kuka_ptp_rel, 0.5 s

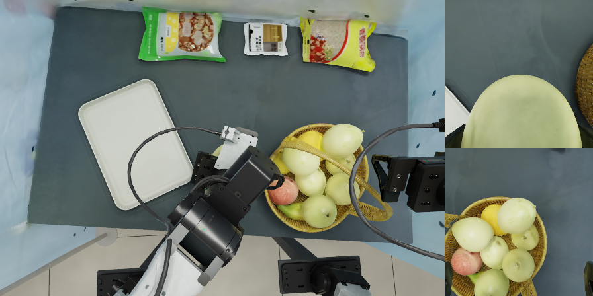R joints -13 77 97 -83 -6 -11, 276 -275 308, 46 0 -89, -1 -100 0, 98. L joints -44 91 76 -52 -11 -22, 288 -1 163, 41 -13 -90, -33 -95 -1, 75. Camera 268 24 711, 10 -3 -99, -5 -100 2

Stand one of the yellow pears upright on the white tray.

L: PTP_REL {A1 11.88, A2 6.58, A3 5.89, A4 -7.91, A5 2.53, A6 20.09}
L: GRIP(70.0)
